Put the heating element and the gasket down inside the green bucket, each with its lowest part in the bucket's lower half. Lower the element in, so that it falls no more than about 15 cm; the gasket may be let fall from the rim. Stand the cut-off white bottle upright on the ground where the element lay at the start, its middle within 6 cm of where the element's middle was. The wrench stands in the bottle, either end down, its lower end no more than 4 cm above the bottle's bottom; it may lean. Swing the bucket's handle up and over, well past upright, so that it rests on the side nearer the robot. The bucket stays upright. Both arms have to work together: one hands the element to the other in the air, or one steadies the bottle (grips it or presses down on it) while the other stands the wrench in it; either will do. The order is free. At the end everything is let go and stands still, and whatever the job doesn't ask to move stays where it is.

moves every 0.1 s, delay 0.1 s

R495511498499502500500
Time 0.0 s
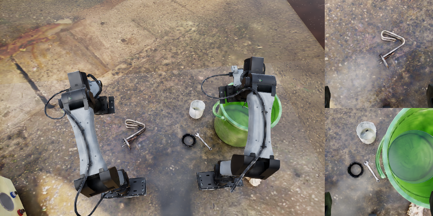C559 R569672367497590544600501506098 L430671356496590544600500509098

R489521497499505500500
R484532495498507501500
R482532495500510501500
R483531497502513501500
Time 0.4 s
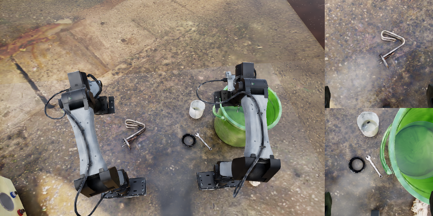C559 R564683364497592538600501504098 L430671356496590544600500509098

R490518501504511500500
R491518503504512500500
R490520503504513500500
R484531499502513501500
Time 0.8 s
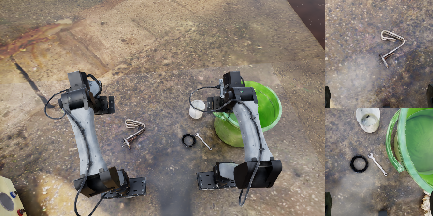C559 R559693363501593537600501495098 L430671356496590544600500509098

R488523499502511501500
R489522501503513501500
R488523502503513501500
R484531499502513501500
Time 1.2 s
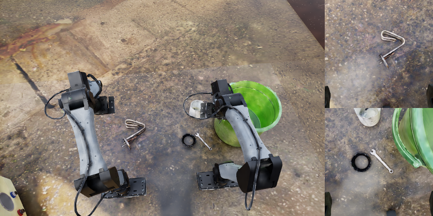C559 R554703361504594535599500488098 L430671356496590544600500509098

R489524499502512500500
R489524501503513500500
R487526502503514500500
R484535499501514501500
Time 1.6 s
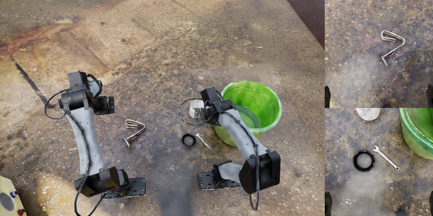C559 R548713359507594533598500479098 L430671356496590544600500509098

R488528500500512501500
R489528501501513501500
R487529502502513500500
R483536499500513500500
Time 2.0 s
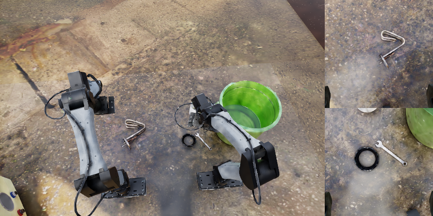C559 R543723357509595530596500471098 L430671356496590544600500509098

R488529500500511500500
R488527501502512500500
R487529501502513500500
R483537498500513500500
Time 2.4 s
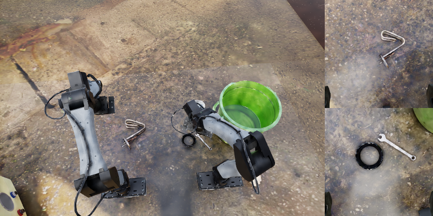C559 R538733356511596527593500463098 L430671356496590544600500509098

R488530499500512500500
R489529499501512500500
R487530500502512500500
R484537497501512500500
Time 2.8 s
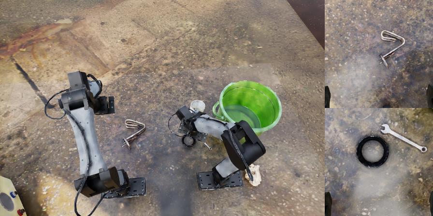C559 R533744354513596524589499455098 L430671356496590544600500509098

R489530497500511499500
R490529499501511500500
R490529501502511500500
R491532500501510500500
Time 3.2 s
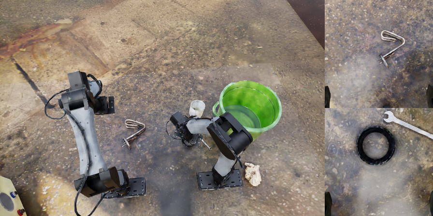C559 R529753353514597521586499449098 L430671356496590544600500509098

R494525499501508499500
R498520501501506499500
R500518502501504499500
R502518501500503498500
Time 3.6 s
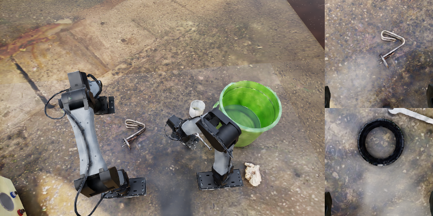C559 R526762353515597521582500443098 L430671356496590544600500509098

R504517500500503498500
R504514500500502498500
R505509499
R506509498
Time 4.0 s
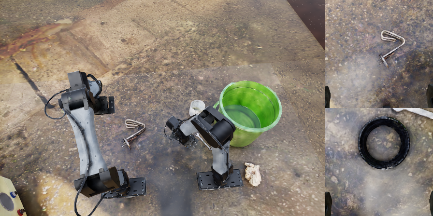C559 R525766354514597521582500443098 L430671356496590544600500509098

R507509498499502497500
R508512497499502497500
R508512497499501497500
R508509497499501497500
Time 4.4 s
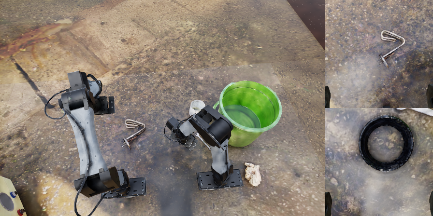C559 R525769354514597521582501443098 L430671356496590544600500509098

R508506497499501497500
R508504497499501497500
R509503496498501497500
R509503496498501496500
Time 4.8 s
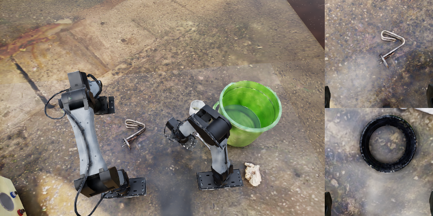C559 R525769355513597522582502443098 L430671356496590544600500509098

R509503495498501496500
R509503495498501496500
R509503495498501496500
R509503495498501496500
R509503495498501496500
R509503495498501496500
R508502496498501497500
R507501497
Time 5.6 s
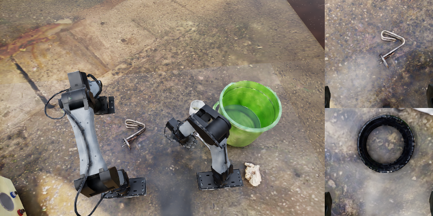C559 R526770354515597521582500442098 L430671356496590544600500509098

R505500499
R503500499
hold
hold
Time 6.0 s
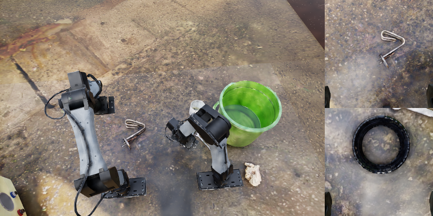C559 R527770354516597520581499442098 L430671356496590544600500509098

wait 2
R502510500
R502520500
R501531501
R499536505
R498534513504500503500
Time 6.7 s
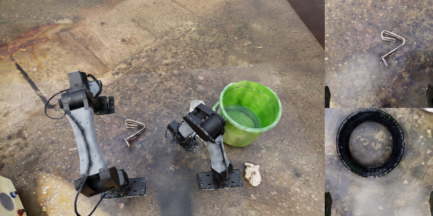C559 R529779351520597516581493442098 L430671356496590544600500509098

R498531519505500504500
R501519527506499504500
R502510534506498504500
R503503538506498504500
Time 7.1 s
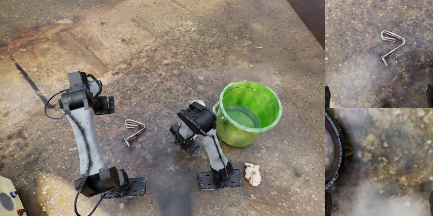C559 R533788354520597516579494440098 L430671356496590544600500509098

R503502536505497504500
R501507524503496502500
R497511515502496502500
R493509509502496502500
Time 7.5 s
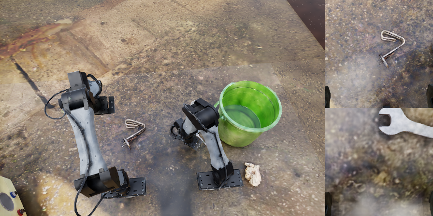C559 R536789361519596518579496439098 L430671356496590544600500509098

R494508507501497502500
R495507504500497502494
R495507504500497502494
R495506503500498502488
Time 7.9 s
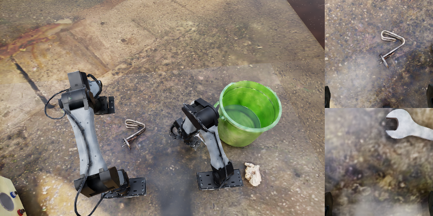C559 R535789362518596520580498440093 L430671356496590544600500509098

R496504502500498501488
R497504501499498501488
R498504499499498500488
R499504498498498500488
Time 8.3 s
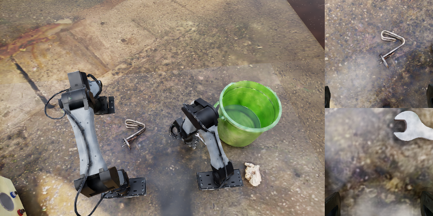C559 R534789363517596522580499440078 L430671356496590544600500509098

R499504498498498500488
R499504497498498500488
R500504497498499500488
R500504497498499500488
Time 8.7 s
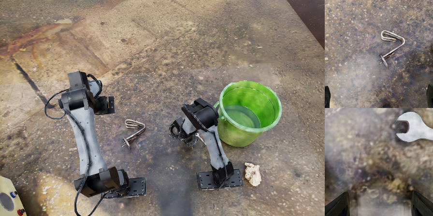C559 R534789364516596522580500440060 L430671356496590544600500509098

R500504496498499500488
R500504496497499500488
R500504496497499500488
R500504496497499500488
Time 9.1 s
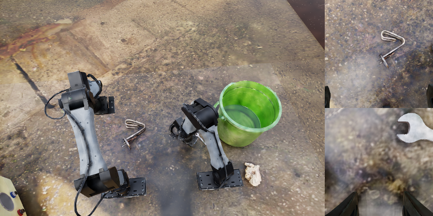C559 R534789364516596522580500440041 L430671356496590544600500509098

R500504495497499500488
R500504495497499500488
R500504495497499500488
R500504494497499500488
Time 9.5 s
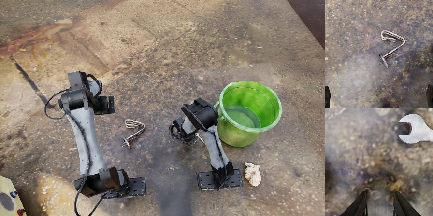C559 R534789365516596523580500440024 L430671356496590544600500509098

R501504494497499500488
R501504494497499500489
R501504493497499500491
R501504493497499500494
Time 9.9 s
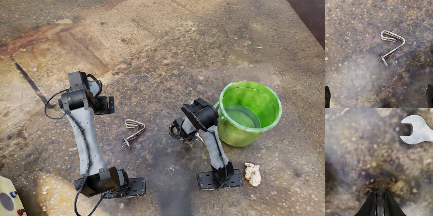C559 R534789365516596523580501440008 L430671356496590544600500509098

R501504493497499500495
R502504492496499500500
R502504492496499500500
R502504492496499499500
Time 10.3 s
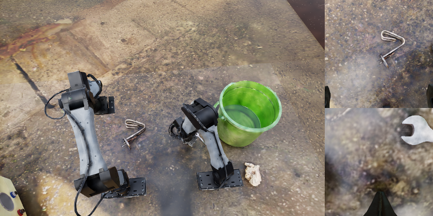C559 R533789365516596523580501440000 L430671356496590544600500509098

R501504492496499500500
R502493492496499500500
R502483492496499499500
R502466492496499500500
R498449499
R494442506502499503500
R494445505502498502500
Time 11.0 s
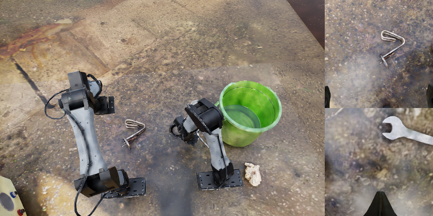C559 R535778363518596521580498440000 L430671356496590544600500509098

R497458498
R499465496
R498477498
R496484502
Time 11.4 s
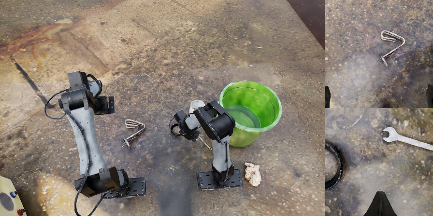C559 R535768362519596519580496440000 L430671356496590544600500509098

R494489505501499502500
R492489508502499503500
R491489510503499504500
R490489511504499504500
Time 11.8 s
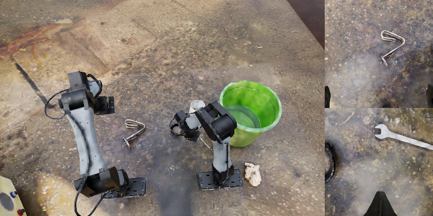C559 R536768360520597516580493441000 L430671356496590544600500509098

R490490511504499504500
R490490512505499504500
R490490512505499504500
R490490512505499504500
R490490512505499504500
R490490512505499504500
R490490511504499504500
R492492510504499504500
